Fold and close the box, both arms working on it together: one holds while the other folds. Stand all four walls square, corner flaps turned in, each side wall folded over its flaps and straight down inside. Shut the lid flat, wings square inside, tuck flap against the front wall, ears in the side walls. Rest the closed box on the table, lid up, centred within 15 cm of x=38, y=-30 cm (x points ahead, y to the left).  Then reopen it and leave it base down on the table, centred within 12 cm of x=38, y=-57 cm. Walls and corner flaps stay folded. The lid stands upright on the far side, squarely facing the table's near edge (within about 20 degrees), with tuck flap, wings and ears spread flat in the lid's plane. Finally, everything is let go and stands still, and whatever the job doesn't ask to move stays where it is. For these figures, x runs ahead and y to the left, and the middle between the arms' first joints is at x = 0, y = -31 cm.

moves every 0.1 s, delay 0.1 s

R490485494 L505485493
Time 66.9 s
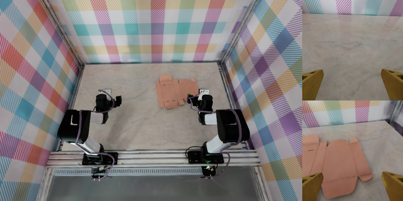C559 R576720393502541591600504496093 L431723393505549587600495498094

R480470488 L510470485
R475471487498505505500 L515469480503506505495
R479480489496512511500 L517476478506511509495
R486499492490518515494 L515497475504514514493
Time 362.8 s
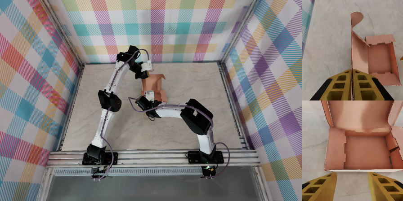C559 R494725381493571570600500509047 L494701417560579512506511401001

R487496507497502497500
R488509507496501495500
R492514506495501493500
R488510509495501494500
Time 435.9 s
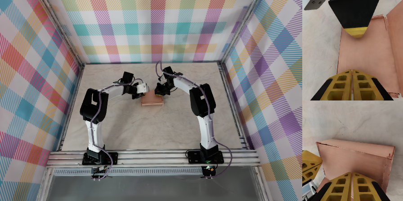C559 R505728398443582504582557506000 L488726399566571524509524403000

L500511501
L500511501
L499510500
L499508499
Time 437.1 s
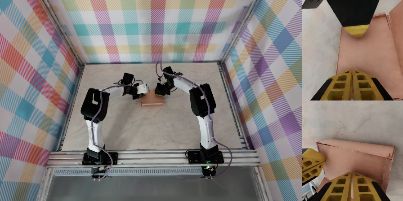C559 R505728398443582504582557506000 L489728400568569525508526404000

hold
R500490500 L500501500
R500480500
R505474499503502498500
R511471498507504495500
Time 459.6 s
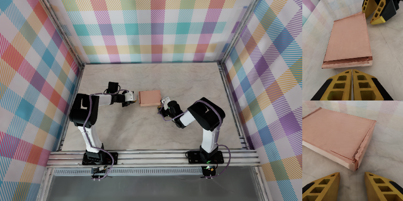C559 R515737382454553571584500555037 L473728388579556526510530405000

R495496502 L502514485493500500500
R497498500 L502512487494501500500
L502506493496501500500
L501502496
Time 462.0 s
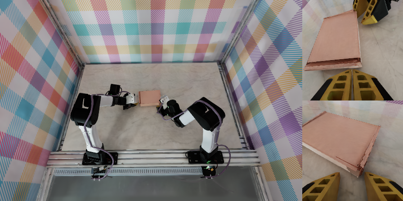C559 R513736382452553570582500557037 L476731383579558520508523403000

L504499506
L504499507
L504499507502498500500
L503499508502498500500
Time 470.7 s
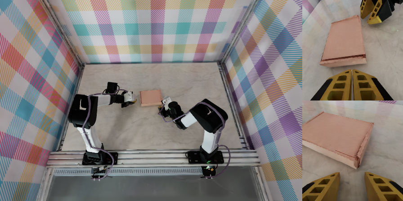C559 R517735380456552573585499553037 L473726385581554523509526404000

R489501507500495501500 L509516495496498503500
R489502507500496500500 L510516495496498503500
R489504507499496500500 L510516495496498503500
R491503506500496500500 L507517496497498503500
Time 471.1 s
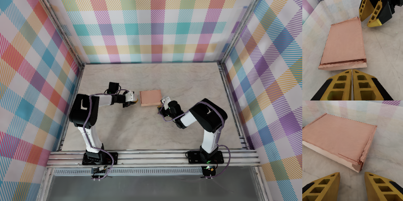C559 R515734381454552572584499555037 L476726386581554522509526404000

R493503505499497500500 L504517496497498503500
R494504503499497500500 L502517496497498503500
R494504504 L502516495496499503500
R494504504 L502516494496499504500
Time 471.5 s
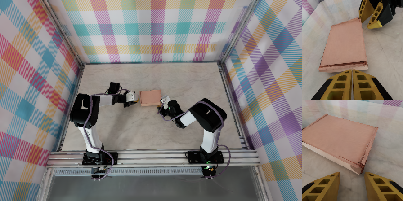C559 R515734381453551572583499555037 L477727386581554523510526404000

R495504504 L502516494496499504500
R495503503 L502514494497499503500
R497501502 L500510496498499502500
R499501501 L499505498
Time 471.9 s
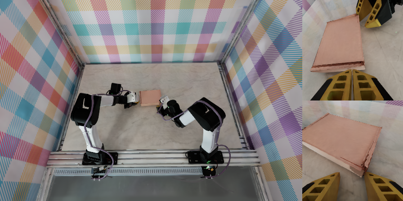C559 R513735382451552570582500557037 L477730385580557522509524403000

hold
R502502500 L500498501
R502502500
R501502500
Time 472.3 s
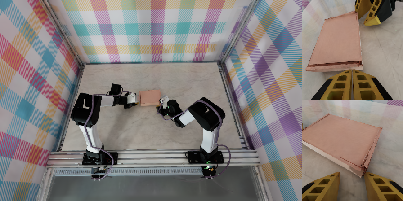C559 R513735382451552570582500558037 L477731384579557522510524403000

hold
hold
hold
hold
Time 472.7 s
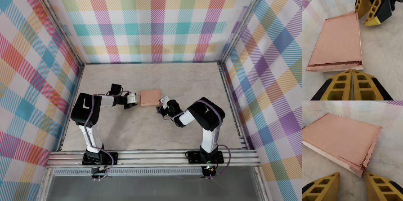C559 R513735382451552570582500558037 L477731384579557522510524403000

L502499500
L503499500
R499500500 L503499500
L504499500
L504499501
L504499501
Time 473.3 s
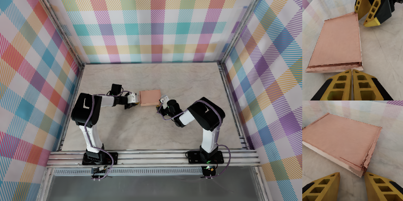C559 R513735382451552570582500558037 L478731384579557522510524403000

R500500500 L504500501
R499500500 L505499501
L505499501
L505499500
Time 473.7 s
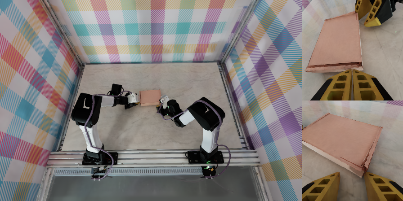C559 R513735382451552570582500557037 L478731385579557522510524403000

L505499500
L505499500
L504499500
L504499500
L504499500
L503499500
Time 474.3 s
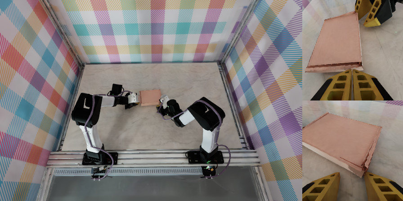C559 R513735383452552570582499557037 L478731385579558523510524403000

L503499501
L502499501
L502499501
L502499501
hold
L501499501
L501498500
L501498500
L501498501
L501498500
L501498500
L501498500
L501498500
L501498501
L501498501
L501498500
R500500500 L500500500
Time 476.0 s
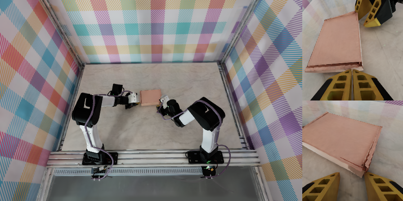C559 R513735383452552571583499556038 L479731385579557523510524403000

L500500500
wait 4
R502500499500500500500 L494500498
R505499498 L489500497
R505499495501506500507 L482494497499501502500
R505499491501511500507 L475488498499499504500
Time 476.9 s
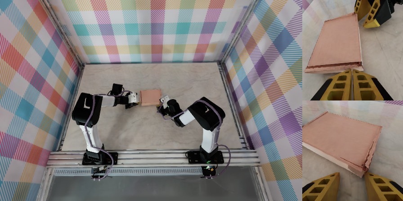C559 R514736383452552571583500556039 L479731384579557521509524403000

R504499489501516500511 L476474504499497508500
R507499490501520499507 L480460508500495511500
R512498497502523499500 L494455515501495514500
R516499502503524498500 L503461517500493516500
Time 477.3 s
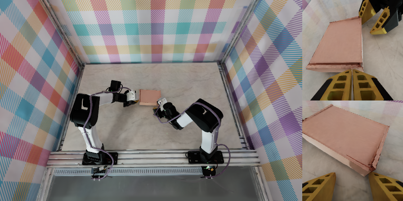C559 R508735378455552573586502551051 L477721388577560521507525403000

R519500507503522497500 L514484514497493518500
R520501510503519497500 L516503510494491518500
R519503510502516496500 L512514511494489517500
R519505508501513495500 L503526512493488516500
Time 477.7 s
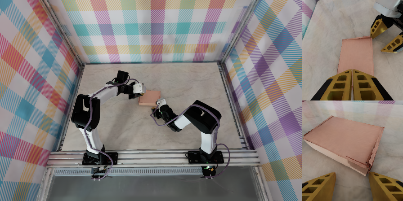C559 R508734378462550578591503542051 L489713392572566521502528404000

R517504506501511495500 L496529512494488515500
R517504505501510495500 L493525513496489513500
R517505504501510494500 L492520512498490511500
R517505504501509494500 L491515511499491510500
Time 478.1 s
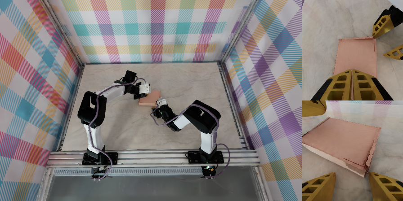C559 R508734379463549579591504540051 L493719393566572521503524403000

R515505504501508495500 L488514510499491508500
R512503504501507496500 L487514510499492507500
R509502503501505497500 L486515510499492507500
R506500502501503498500 L487516510500493506500
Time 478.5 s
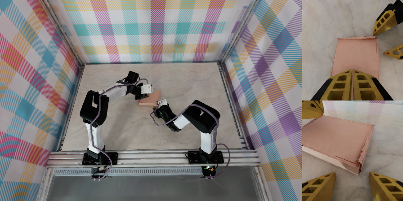C559 R512736380471550581594499534051 L494722393563575520504523403000

R503499501 L488515510501493506500
L488510511502493505500
L487508511502493505500
L486507510502494505500
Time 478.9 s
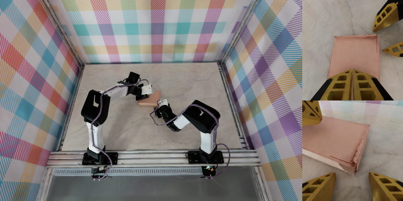C559 R512736380472550582594498533051 L495723393563575520504522403000

L486508510502494505500
L485508510502494505500
L486508510501494505500
L486508508501494505500
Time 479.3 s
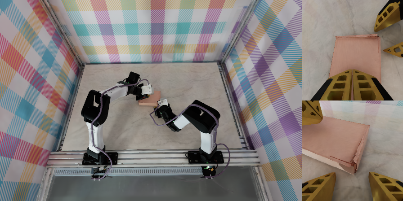C559 R512736380472550582594498533051 L495724394562575521505523403000

L489507505500495504500
L491505504500497503500
L493504502
L495503500
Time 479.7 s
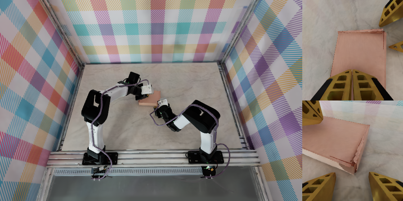C559 R512736380472550582594498533051 L493725396559577524507525403000

L497502499
L499502498
L500502497
L500502497
L499502497
L500501498
L500501498
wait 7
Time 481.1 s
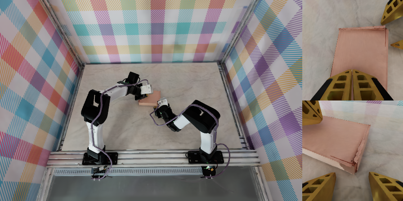C559 R512736380472550582594498533051 L492725396558578525508524403000

L500502499
L500504499
L500506499
L500506500
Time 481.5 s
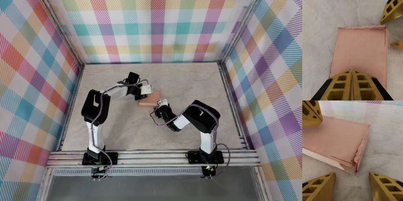C559 R512736380472550582594498533051 L492726395557578524508523403000

L501506501
L502504503
L502503503502500498500
L502505503
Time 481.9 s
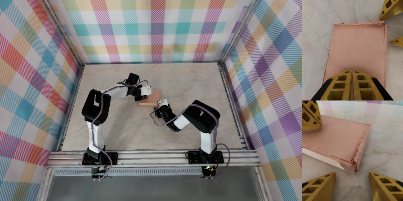C559 R512736380472550582594498533051 L491728395557579523508522403000

L502505503
L500500500500500500500
hold
hold
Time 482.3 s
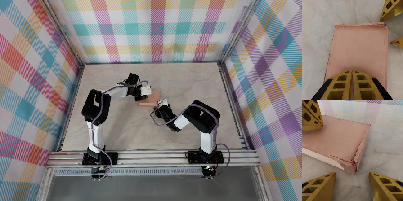C559 R512736380472550582594498533051 L492728395558578523508523403000

hold
R497500500500503500500
R495500499500505500500 L500501500
R493500499500507500500
R493500500500509500500 L500502500
R494501503500511500500
R497503505499512499500
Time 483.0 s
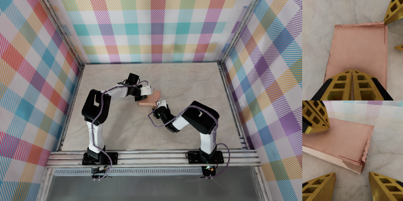C559 R509734379472549583595500532051 L492728395558578523508523403000

R500507504498512498500
R501509503498512497500
R503510502498510496500
R504510502498508496500
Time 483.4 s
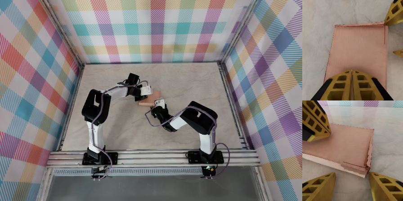C559 R507733379477548585597501525051 L492728395558578523508523403000

R505509502498506496500
R504508502498505497500
R503508502498505497500
R503507502498505497500
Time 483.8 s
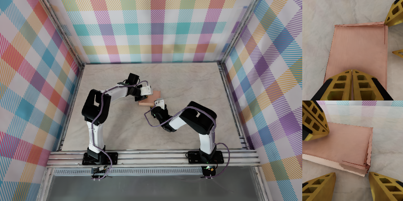C559 R508734379480549585597501523051 L492728395558578523508523403000

R503506501499504497500
R503505499499502498500
R502503499
hold
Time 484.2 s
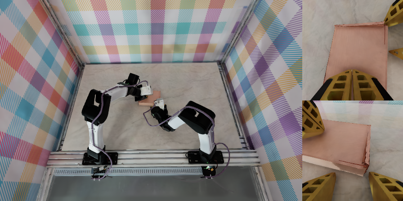C559 R508736380484550585598498519051 L492728395558578523508523403000

hold
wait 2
R498499501
R497499501
R497499501
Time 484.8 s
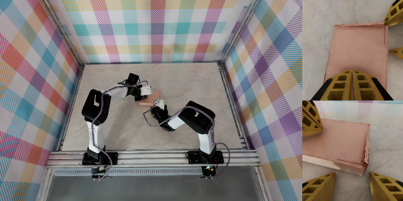C559 R508736380484550585598498519051 L492728395558578523508523403000

R497500501
R497501500
R496501500
R496501500
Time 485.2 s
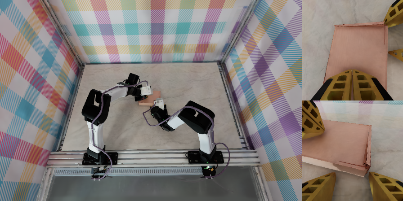C559 R507736380484550585598499519051 L492728395558578523508523403000

R497500500
R498500500
R497500500
R497500500
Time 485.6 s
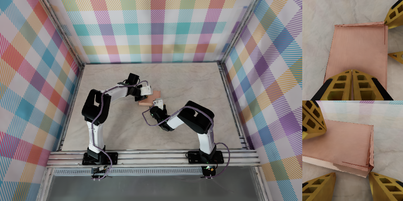C559 R507736380484550585598498519051 L492728395558578523508523403000

R497500500
R497500500
R497500499
R497500499
R497500499
R498500499
R498500499
R498500499
R498500499
R498500499
R498500499
R498500499
R498500499
hold
hold
hold
R500500500
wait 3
R499500500
hold
R498500499
R498500497
R498500495
R498500493
R498499492
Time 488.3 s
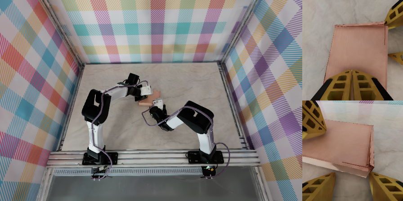C559 R507736380485550585598498519051 L492728395558578523508523403000

R499499491
R500499492
R501499493
R502499494
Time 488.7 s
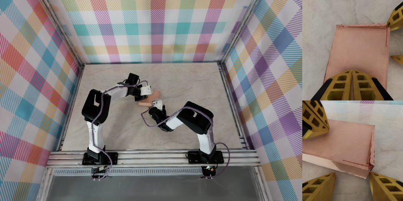C559 R506735379485550585598498519051 L491728395558578523508523403000

R502499495
R502499495
R502499496
R502497498
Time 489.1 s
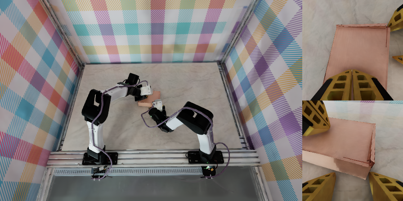C559 R506736378484550585598498520051 L491728395558578523508523403000

R502496500
R502495501
R502496502
R502496502
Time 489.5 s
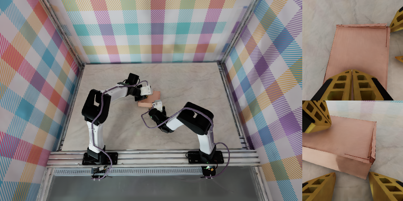C559 R506736377484551585598498520051 L491728395558578523508523403000

R502497502
R502498502
R502499502
R502499502
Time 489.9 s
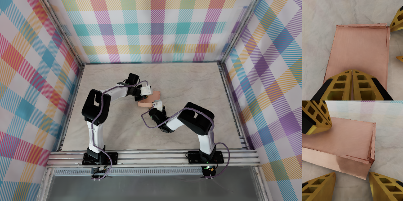C559 R506736377483550585598498520051 L491728395558578523508523403000

R502499502
R502499502
R501499502
hold
R500500501
R499500500
R499500498501496499500
R500499497501491500500
R500499496501489500500
R497497497501488500500
R494495499501489501500
R494495498501489501500
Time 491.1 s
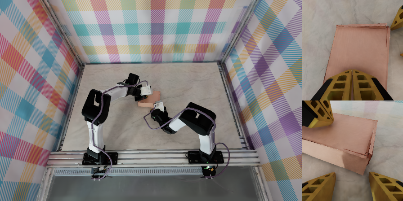C559 R507736375477551583596497528051 L491728395558578523508523403000

R495496496501486501500
R496496495501484501500
R496495495501483501500
R493493495502482502500
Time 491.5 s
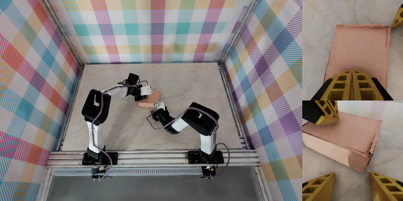C559 R508736374469552580593498538051 L491728395558578523508523403000

R491492495502484502500
R491492495502486502500
R491493496502489502500
R493495498502493501500
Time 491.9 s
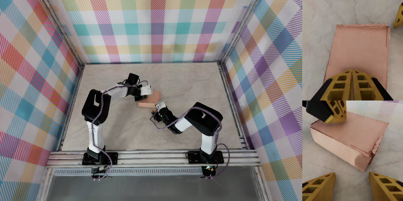C559 R507735373459552575588499548051 L491728395558578523508523403000

R494497499502495501500
R496497499501496501500
R496497500501497501500
R497498500
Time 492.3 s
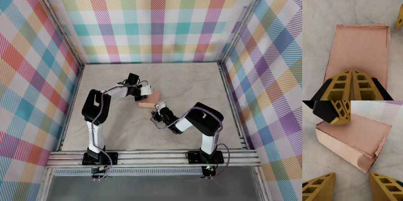C559 R506734372456551574586499552051 L491728395558578523508523403000

R498498500
hold
hold
hold
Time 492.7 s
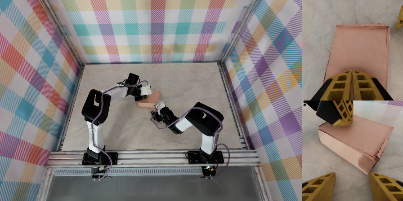C559 R506734372455551574585499553051 L491728395558578523508523403000

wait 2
R505502500500502500500
R509503499500504500500
R508503499500504500500
R506503503500504500500
R504503508501504501500
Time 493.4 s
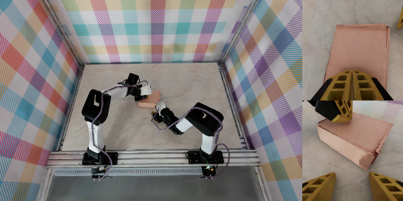C559 R507735371455551573585498553051 L491728395558578523508523403000

R504503508501504501500
R504506509500503500500
R503510508
R503512506
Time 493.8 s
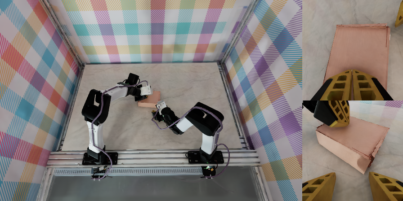C559 R508733373456549575586499551051 L491728395558578523508523403000

R499512505
R496512504
R496510504
R495509504
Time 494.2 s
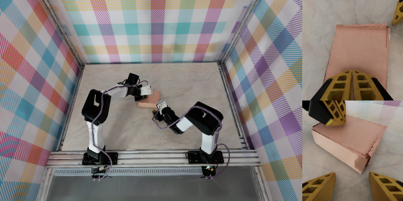C559 R509734373457549575586499550051 L491728395558578523508523403000

R495507504
R495507504
R495507504
R495507504
R497506503
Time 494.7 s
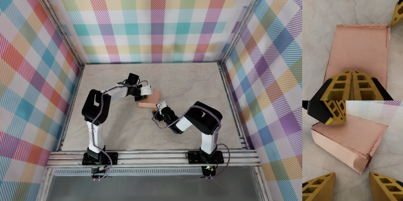C559 R508735374457550575586499550051 L491728395558578523508523403000

R499504501
R500502500
hold
hold
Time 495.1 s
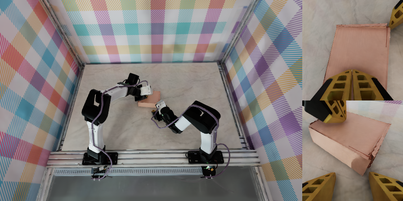C559 R507736375457551575586499550051 L491728395558578523508523403000

hold
R500501501
R499501501
R498500501
R498500501
R498501501
R498501500
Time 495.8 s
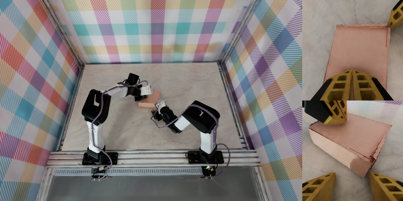C559 R507736375457550575586499550051 L492728395558578523508523403000

R498502500
R498501499
R497501499
R496501499
